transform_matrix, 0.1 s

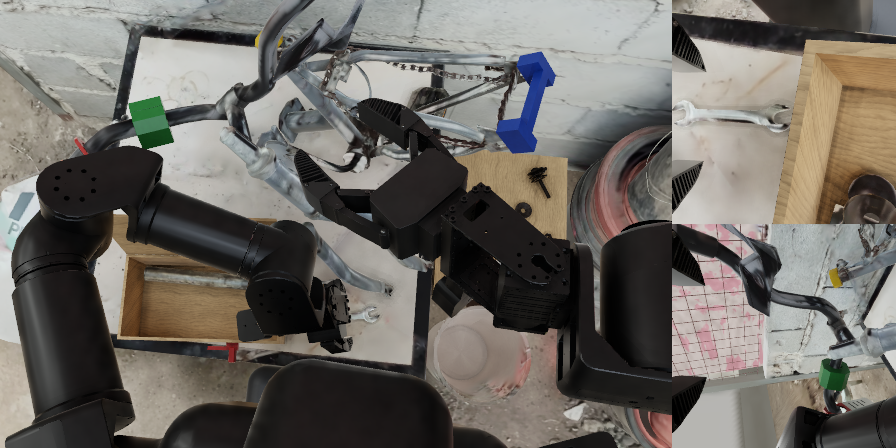R 354 38 552, 62 71 -33, -72 68 10, 73. L 209 6 44, 6 -25 -97, 97 23 0, 72. Camera 155 13 1051, 22 2 -98, 9 -100 0
right matrix: -0.299 -0.723 0.623 0.354 -0.177 0.684 0.708 0.038 -0.938 0.101 -0.332 0.552; gripper: 0.073
left matrix: -0.222 0.973 0.057 0.209 0.939 0.229 -0.255 0.006 -0.261 -0.003 -0.965 0.044; gripper: 0.072

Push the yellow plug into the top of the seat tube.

right matrix: -0.300 -0.723 0.623 0.354 -0.177 0.684 0.708 0.038 -0.937 0.102 -0.333 0.552
left matrix: -0.220 0.973 0.064 0.209 0.940 0.229 -0.253 0.006 -0.261 0.005 -0.965 0.042; gripper: 0.060
